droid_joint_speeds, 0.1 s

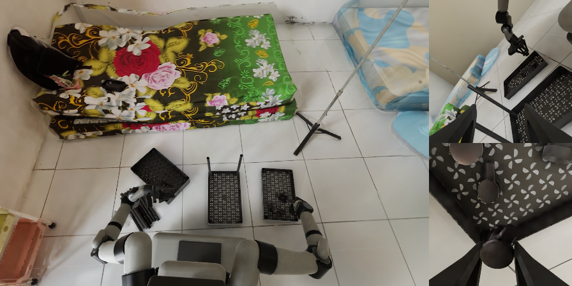R joints -19 69 -39 -80 -2 19 -47, 358 -496 91, 4 -3 -100, 87 -49 5, 31. L joints -5 46 -23 -77 36 -82 -79, 364 151 286, 0 -100 0, -65 -1 -76, 47. Camera 43 -50 1379, 49 1 -87, 6 -100 2

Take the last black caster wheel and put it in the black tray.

[0.02, -0.02, 0.01, 0.02, -0.02, -0.01, 0.00, 1.00, 0.00, 0.00, 0.01, 0.00, 0.00, 0.00, -0.01, 0.46]
